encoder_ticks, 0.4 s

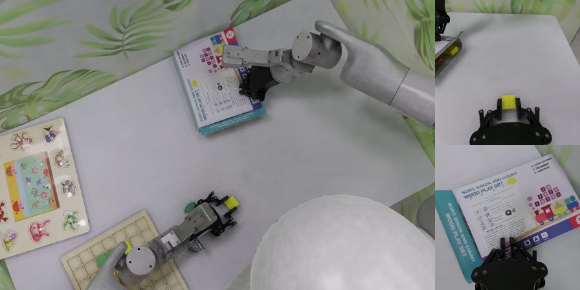R joints 39 47 -57 -86 24 39 40, 472 -155 51, 25 45 -86, 89 -45 2, 8. L joints -14 52 70 -100 -24 -8 -22, 239 10 25, 16 -88 -44, -98 -18 0, 24. Camera 120 92 1124, 23 -11 -97, -44 -90 0
2495,2585,1404,1071,2319,2494,2509,8,1887,2640,2847,906,1772,1956,1802,24

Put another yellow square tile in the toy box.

2491,2584,1397,1073,2318,2497,2512,10,1904,2622,2814,825,1724,2071,1950,13
